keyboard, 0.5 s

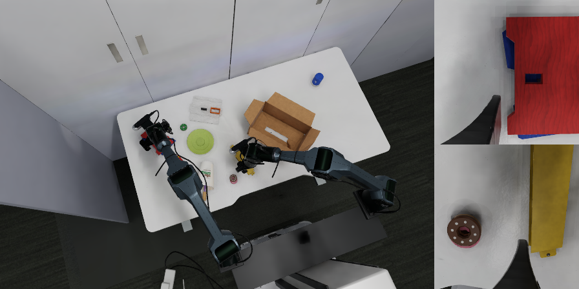R 141 1382 309, 0 100 1, 82 -1 57, 55. L -277 1375 433, -18 96 20, 72 -1 69, 96. Camera 1455, 0 96 28, 100 0 0

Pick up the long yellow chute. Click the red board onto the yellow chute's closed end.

R> d1 f37 s1 L> a2 f36 w9
